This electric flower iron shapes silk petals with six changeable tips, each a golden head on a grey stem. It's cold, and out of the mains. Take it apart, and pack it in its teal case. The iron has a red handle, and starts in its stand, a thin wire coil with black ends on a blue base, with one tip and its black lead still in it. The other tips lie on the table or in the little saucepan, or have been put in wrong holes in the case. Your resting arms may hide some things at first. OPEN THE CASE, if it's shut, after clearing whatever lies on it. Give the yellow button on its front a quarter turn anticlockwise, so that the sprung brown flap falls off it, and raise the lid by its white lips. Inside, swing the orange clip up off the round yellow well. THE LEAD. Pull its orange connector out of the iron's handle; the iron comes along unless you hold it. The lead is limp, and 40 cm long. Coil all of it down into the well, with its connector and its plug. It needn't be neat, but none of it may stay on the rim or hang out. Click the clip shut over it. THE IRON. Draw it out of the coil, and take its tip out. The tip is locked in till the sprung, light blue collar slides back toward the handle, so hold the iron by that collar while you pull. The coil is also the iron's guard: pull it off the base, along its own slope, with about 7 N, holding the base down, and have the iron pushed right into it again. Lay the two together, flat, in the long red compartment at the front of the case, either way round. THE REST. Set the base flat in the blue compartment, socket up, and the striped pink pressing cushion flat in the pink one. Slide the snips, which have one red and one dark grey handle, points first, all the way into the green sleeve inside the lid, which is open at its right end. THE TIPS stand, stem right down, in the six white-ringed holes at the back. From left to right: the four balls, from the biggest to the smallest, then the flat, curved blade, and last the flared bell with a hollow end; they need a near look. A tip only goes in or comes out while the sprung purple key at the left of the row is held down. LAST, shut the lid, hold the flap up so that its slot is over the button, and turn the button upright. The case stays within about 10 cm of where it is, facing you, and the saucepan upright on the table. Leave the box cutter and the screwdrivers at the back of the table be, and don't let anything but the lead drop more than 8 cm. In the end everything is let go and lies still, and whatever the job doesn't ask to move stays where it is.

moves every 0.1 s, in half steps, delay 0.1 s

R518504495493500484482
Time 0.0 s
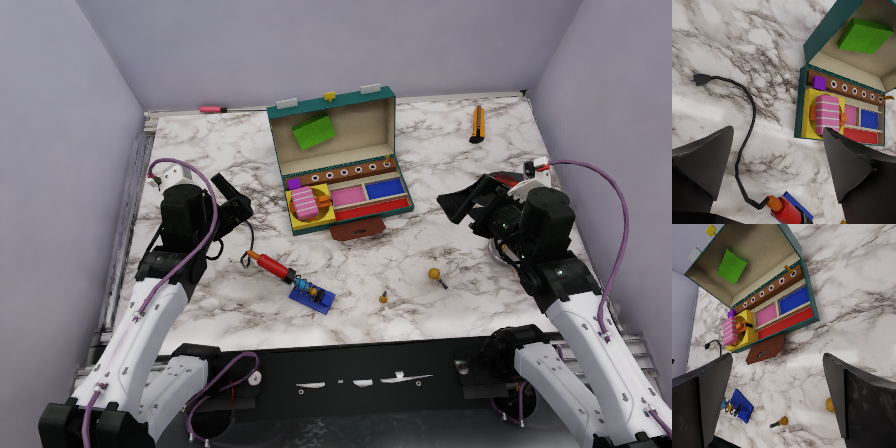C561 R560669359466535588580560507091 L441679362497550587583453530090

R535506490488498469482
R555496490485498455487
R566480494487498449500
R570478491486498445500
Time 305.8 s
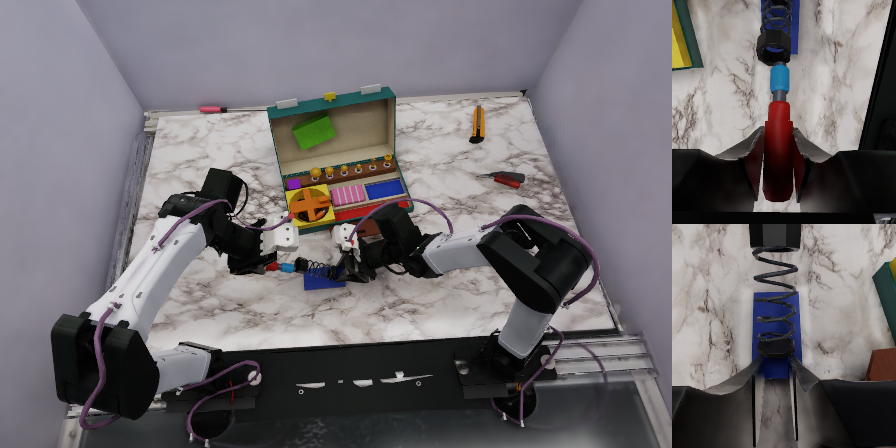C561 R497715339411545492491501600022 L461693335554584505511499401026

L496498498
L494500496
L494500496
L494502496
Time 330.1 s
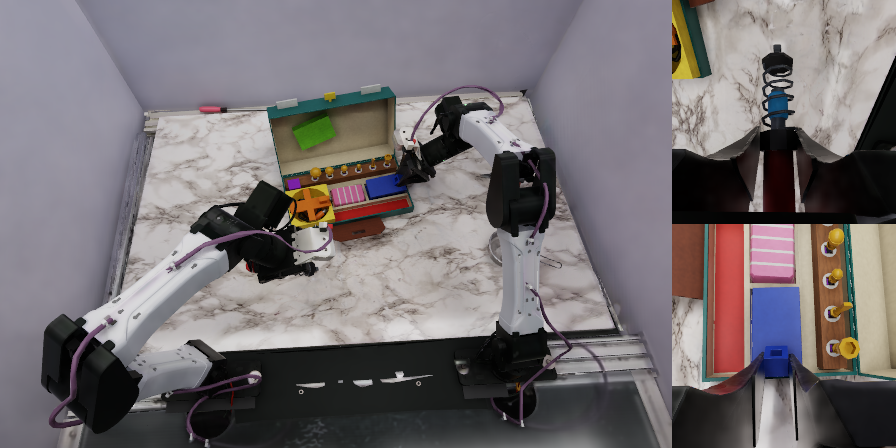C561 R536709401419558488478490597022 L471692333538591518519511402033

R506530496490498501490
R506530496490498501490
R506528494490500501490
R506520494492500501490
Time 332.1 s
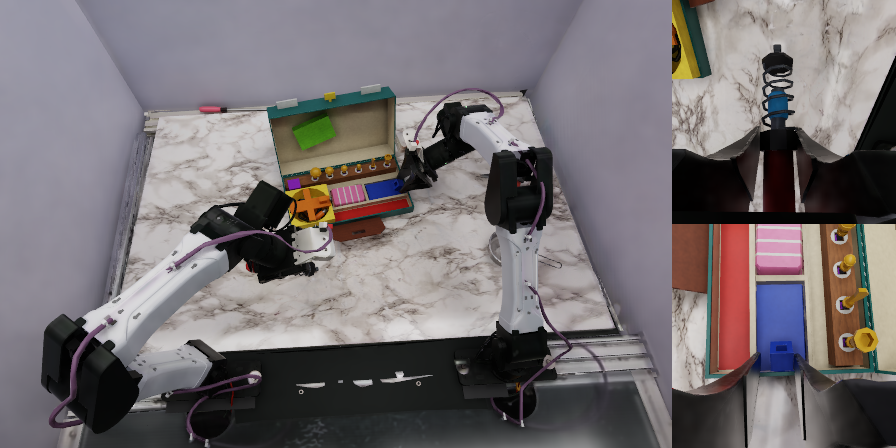C561 R538712400418556485479496598033 L471692333538591518519511402033

R492504505
R496486498502498498500
R498470494498498498500
R499454492498498496500
R501442492
R523444488495502486500 L509482511499504490490
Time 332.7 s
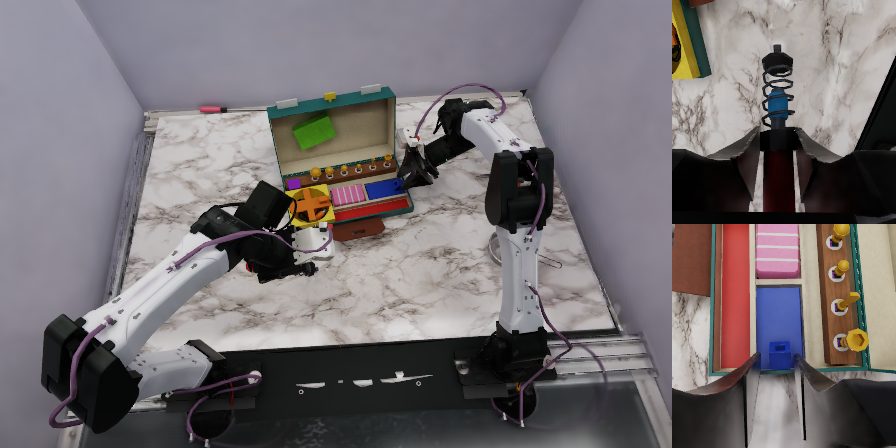C561 R538709400418556485479496598033 L471692333538591517519511402033

R543444487495506478500 L520466525499508482490
R570458491494510472500 L541458543500506474490
R586470496496516468500 L560448562504504470490
R603482505498520466500 L577448567508504465490
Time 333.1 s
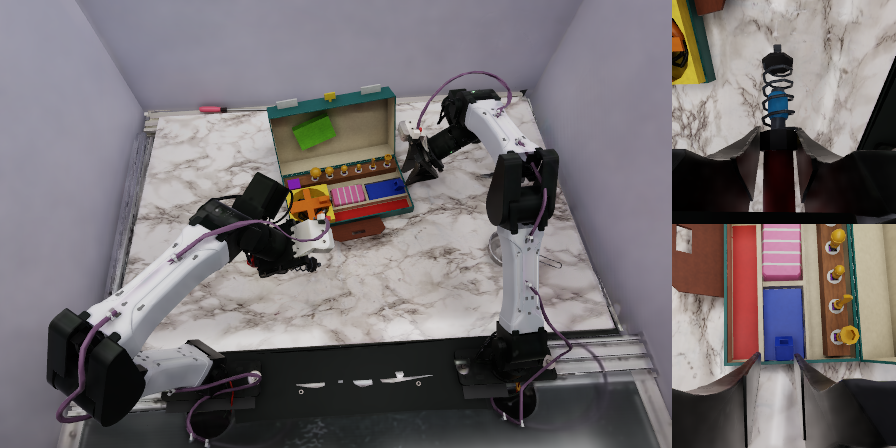C561 R541702399421560485480499598033 L473691336543589515519508402033

R588492504498518470500 L568454558508502469490
R588496502496518468500 L568452564510500469490
R588498500496518468500 L571450568508500467490
R598498502496520466500 L579446579510500465490
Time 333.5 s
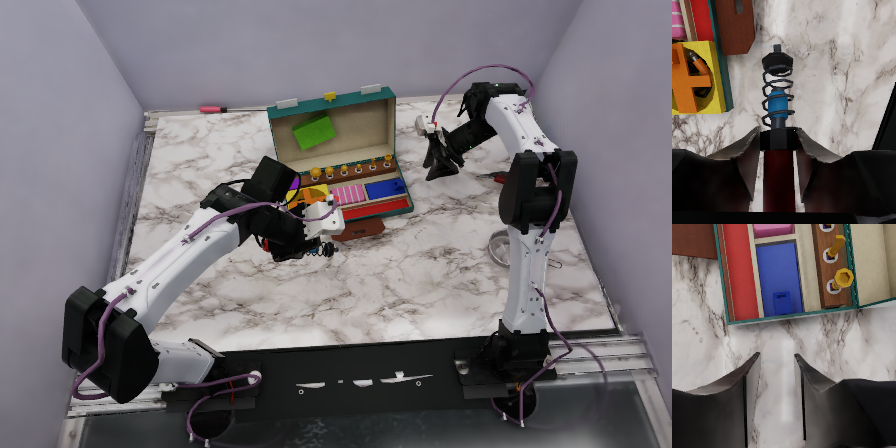C561 R554701401427568491489501599033 L481688344553584516518507402033

R578494501496516472500 L562452562508500471490
R584492503498516472535 L564458562510500469490
R584490505498516472535 L566458566510500467490
R595492508500518468526 L577460579512502465490
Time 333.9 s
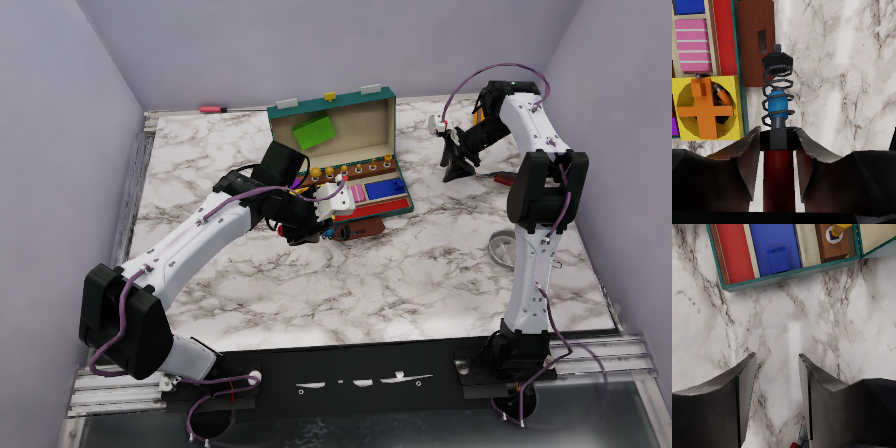C561 R564702402434575495496504600054 L489686352561578517519506402033

R580492505500516472500 L567460570512502469490
R587498506500518472500 L567466570514502467490
R593502510500520470500 L569472572514502465490
R601502515502522468500 L577476581514502463490
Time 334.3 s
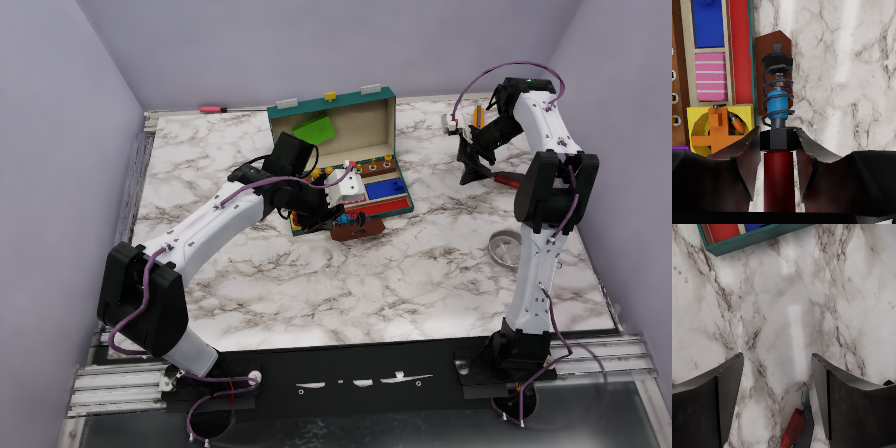C561 R575703403441580499504504600067 L497687360568571518519505402033

R611506519502524464500 L580488585514504463490
R615514519502526464500 L579490581514504461490
R609520517500524464500 L575486577514504461490
R609528515498524464500 L573486575514504461490
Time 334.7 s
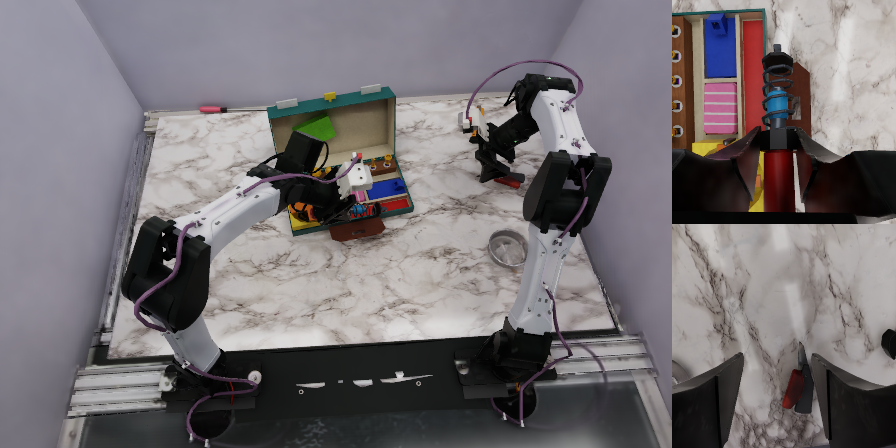C561 R589703405451587505514502599067 L506693369576563517520503402033

R611532515496524464500 L571488576514504463490
R603538513496524466500 L565484570514504465490
R599544510492522470500 L556486562512504469490
R589544506492520472500 L546486553512504473490
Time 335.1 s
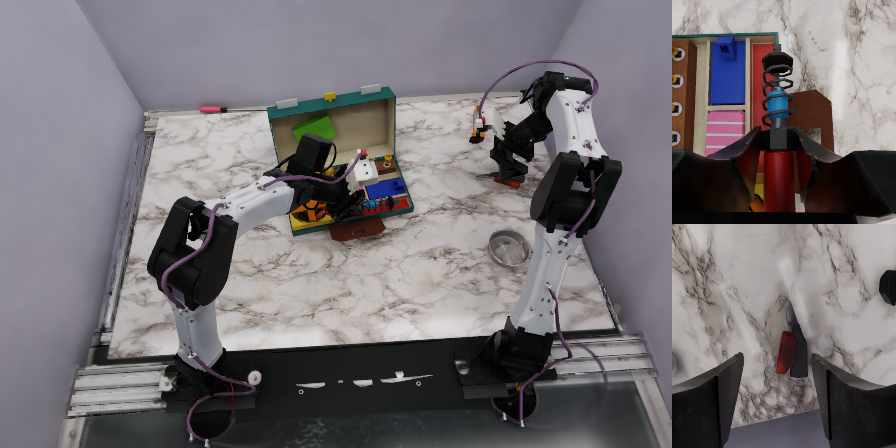C561 R602704406462592510524500597067 L514700376582554517520501402033

R579540507492518476500 L539484548513504477490
R560534504493514480500 L531476540513502481490
R546528505495512484500 L524476531511502485490
R536524506495508486500 L518474525509502489490
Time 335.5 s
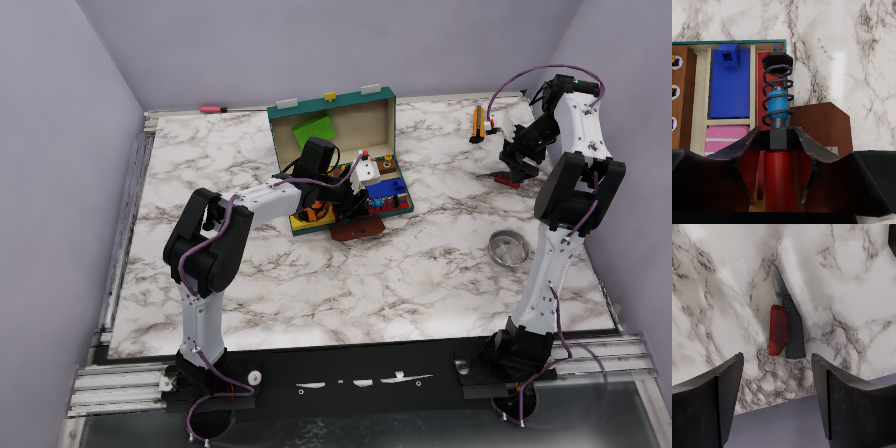C561 R610707407469595510530500595067 L517705380585550517520500402033

R532524506497508488500 L513478521507502491490
R532526506497508490500 L511486517506502494490
R532526502495508490500 L509488517506502494490
R532528502495508492500 L509488515506502496490
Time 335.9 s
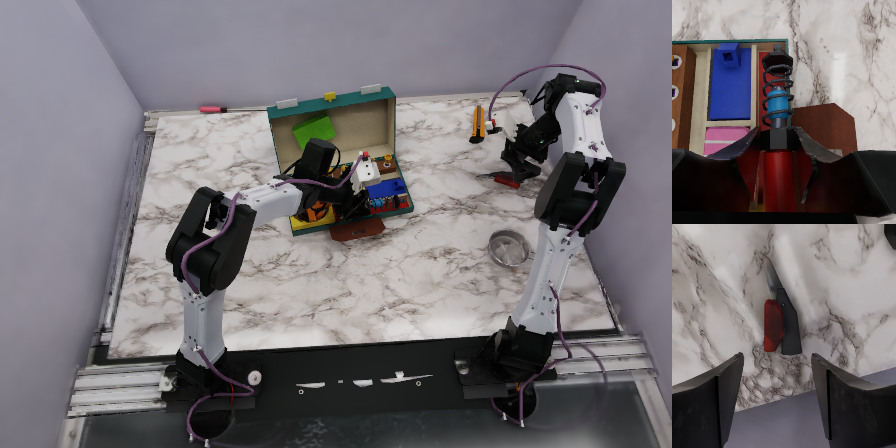C561 R612707408470595511531499595067 L517707380585550517520499402033

R530528502495506492500 L509488515506502496490
R528526502495506492500 L507488516506502496490
R524524502495506490500 L507486516506502496490
R522522503495504490500 L509484515506502496490
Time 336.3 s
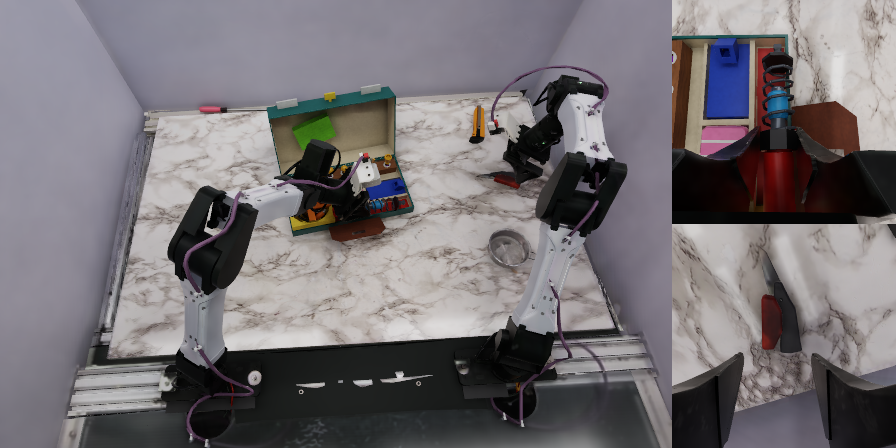C561 R614708408471595511532499595067 L517708380585550516520499402033

R520522503495504490500 L509482515506502496490
R520522503495504492500 L509482515506502496490
R516520501495504492500 L509482515506502496490
R512512499498504494500 L509482515506502496490
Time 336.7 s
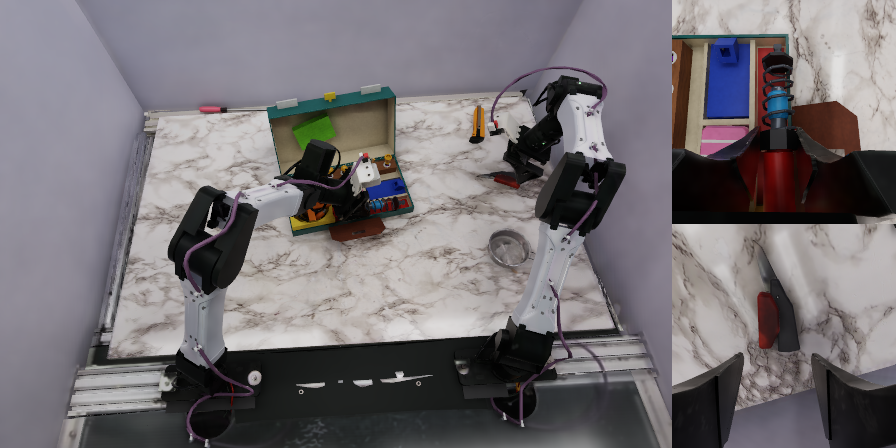C561 R615709408472596510533500594067 L517708380585550516520499402033

R510502501 L507482512506502496490
R504498502 L505482508506502496490
L502486506
L502488504
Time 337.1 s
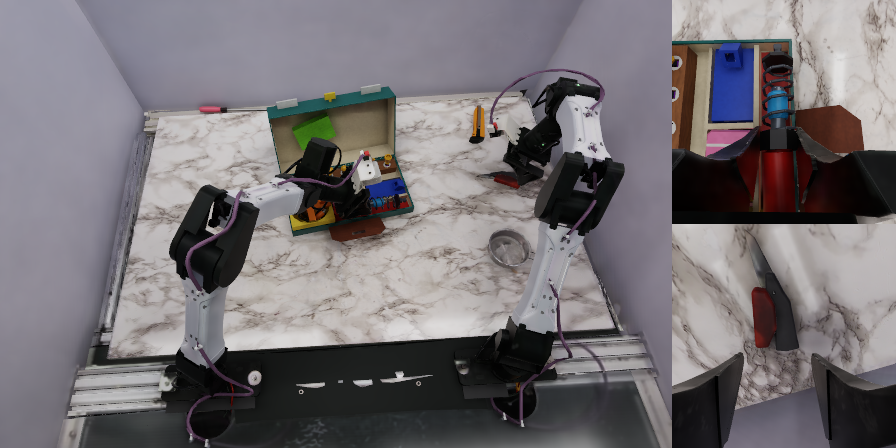C561 R616711408475596510534499594067 L518708381585549517519499402033

L502490504
R498498496 L502492504
R498498496 L502494502
R498498496 L502494502
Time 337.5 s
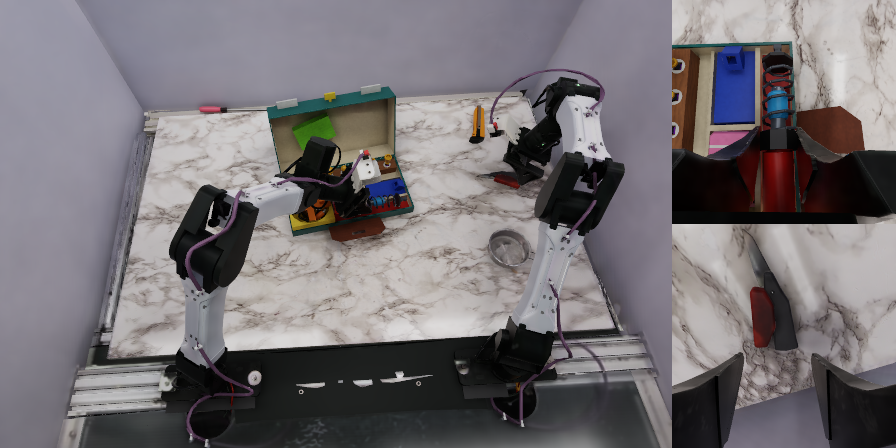C561 R616711408475596510534499594067 L518707382586548517519500402033

R498496498 L500496502
R498494500
R498494500
R498494500
R498494500
R498494500
R498494500
R498494500
R500496500
R500496500 L500504502
R500494502 L500510504
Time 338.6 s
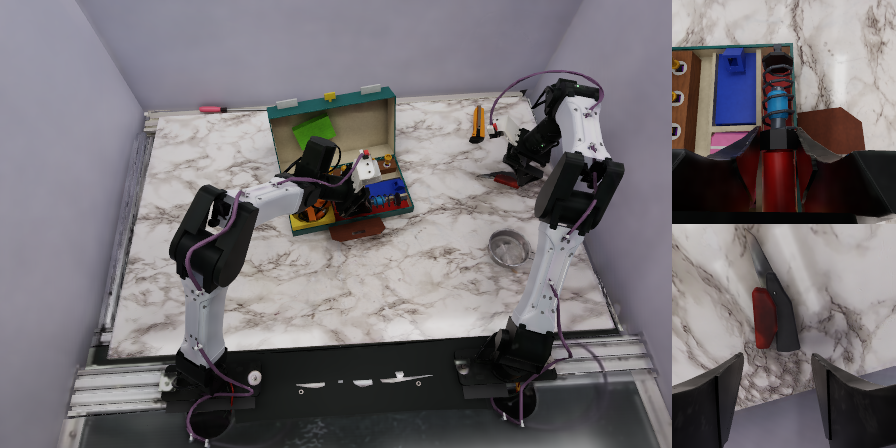C561 R616711408475596509534500594067 L518707382586548517519501402033

R500492502 L500512504
R500492502 L500518502500498500490
R500494504 L500524502
R500496504 L500528500
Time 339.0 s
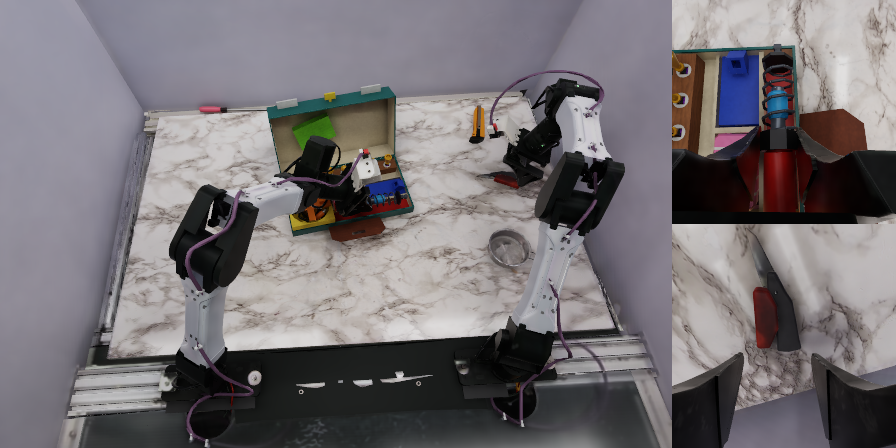C561 R616711408475596509535500594067 L518706383587547518519502402033

L498538496
L496546494494498502490
L495550492492498505490
L493550488490498505490
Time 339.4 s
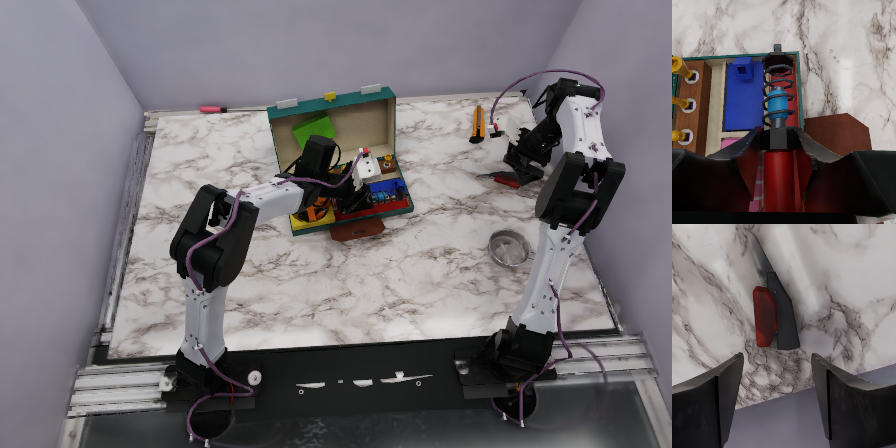C561 R616711408475596510535500594067 L519705384587545519519505402033

L493546486490498505490
L493544486490498505490
L493544486490498505490
L491544485488498505490
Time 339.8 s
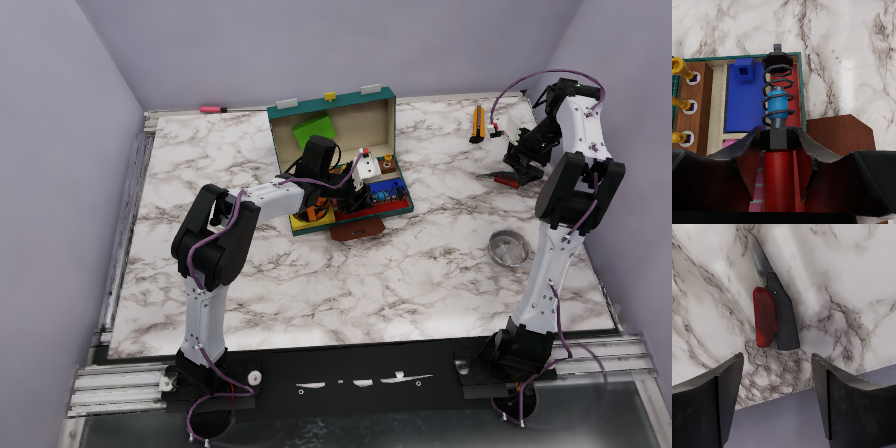C561 R616711408475596510535500594067 L519706385587545519519505402033

L491544485488498505490
L493532488490498505490
L496514494494498502490
hold
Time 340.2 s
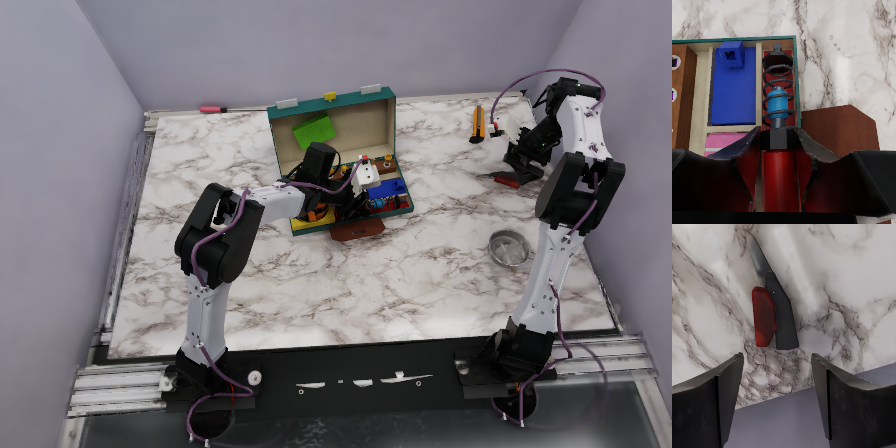C561 R616710408475596510535499594067 L518711383587547518519502402033

hold
R503516510504506500500 L498502500498498502514
R505530522510514497500 L498502500500498502510
R503542508504512500500 L498502500500498502509
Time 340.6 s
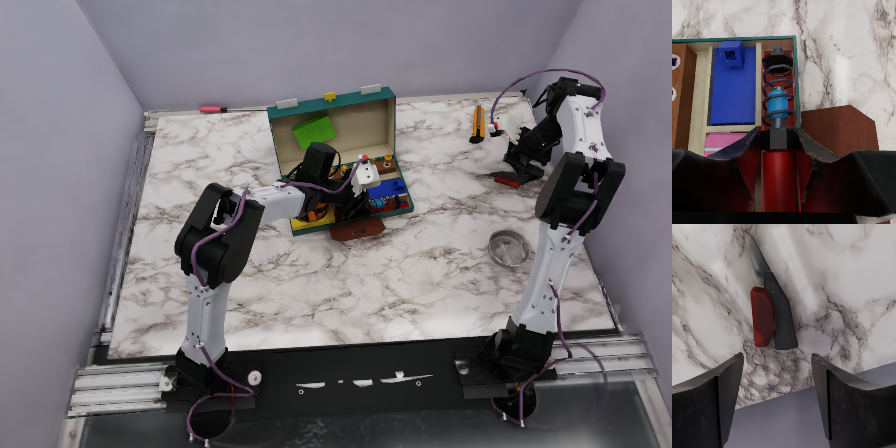C561 R616711409475596511535498594067 L518711383587547518519501402038

R497548488494510502500
R497536488494506502500
R497532490
R497526492 L498492496498500502500
